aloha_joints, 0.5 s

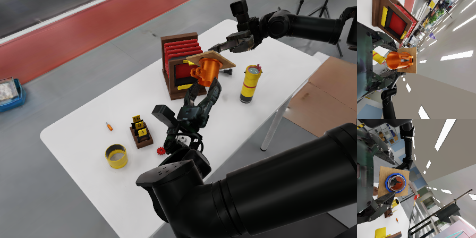R joints -40 -33 40 -72 -61 24 75, 462 -25 289, -10 99 11, 84 15 -53, 92. L joints 126 132 74 -88 110 -39 -53, 444 38 241, 37 -88 30, -80 -13 59, 62. Camera 73 535 789, 45 -44 -77, -70 -71 0
[2.194, 2.298, 1.294, -1.538, 1.917, -0.675, -0.926, 0.67, -0.697, -0.578, 0.701, -1.265, -1.058, 0.423, 1.302, 0.99]

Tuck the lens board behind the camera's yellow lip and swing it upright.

[2.208, 2.330, 1.234, -1.523, 1.715, -0.835, -0.605, 0.22, -0.637, -0.727, 0.625, -1.319, -1.180, 0.507, 1.268, 0.99]
